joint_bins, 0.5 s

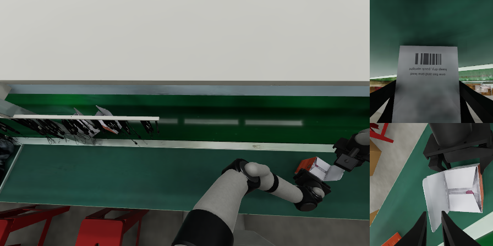R joints -62 84 -67 -99 -4 -32 -99, 274 -393 205, -48 -15 -86, 66 58 -47, 17. L joints -42 -34 -115 -64 -85 5 -58, 251 -366 49, 57 -47 -68, 64 77 0, 64. Camera 171 174 794, 41 6 -91, 4 -100 -4

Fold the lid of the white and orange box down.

111 110 104 152 127 97 128 46 128 128 128 128 128 128 128 170
